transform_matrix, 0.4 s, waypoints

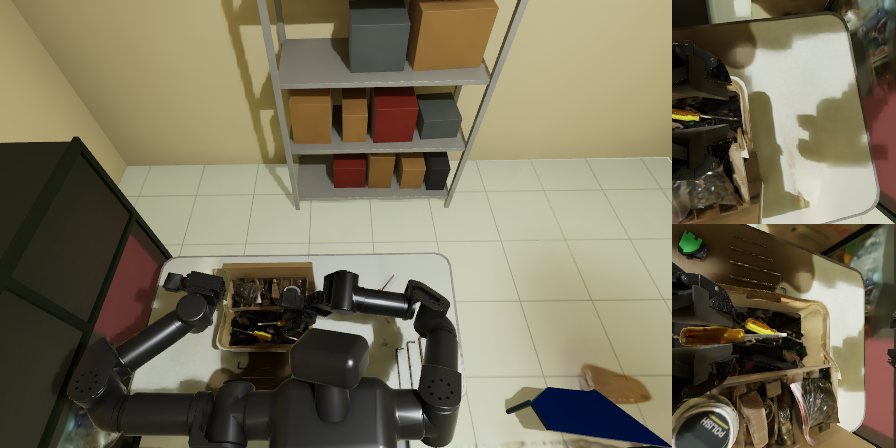R 337 186 135, 0 64 -77, 100 1 1, 22. L 340 413 234, 2 21 -98, 99 -16 -1, 32. Camera -112 -24 1392, 57 2 -82, 0 -100 -2
right matrix: -0.009 1.000 0.000 0.337 0.765 0.007 0.644 0.186 0.644 0.005 -0.765 0.135; gripper: 0.022
left matrix: 0.156 0.988 0.021 0.340 0.964 -0.157 0.214 0.413 0.215 -0.013 -0.977 0.234; gripper: 0.032

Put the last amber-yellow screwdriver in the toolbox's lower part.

right matrix: -0.014 1.000 -0.007 0.336 0.767 0.015 0.641 0.187 0.641 0.004 -0.767 0.095; gripper: 0.000
left matrix: 0.155 0.988 0.023 0.340 0.964 -0.157 0.213 0.413 0.214 -0.011 -0.977 0.234
